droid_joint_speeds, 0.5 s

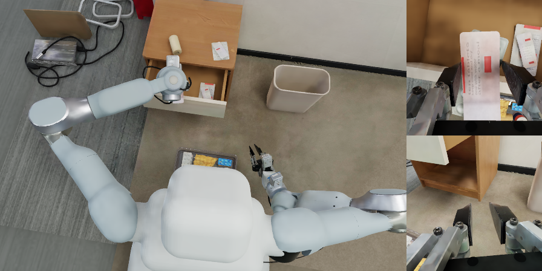R joints -1 19 -105 121 49 32 45, 362 -185 303, 84 37 -40, 40 -92 0, 23. L joints -33 -44 68 -106 -156 18 -76, 536 153 460, 39 4 -92, 12 -99 0, 48. Camera -5 9 1549, 30 2 -95, 10 -100 1

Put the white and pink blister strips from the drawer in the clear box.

[0.00, 0.00, 0.00, 0.00, 0.00, 0.00, 0.00, 0.78, -0.05, 0.12, 0.05, -0.38, -0.03, -0.24, -0.09, 0.70]
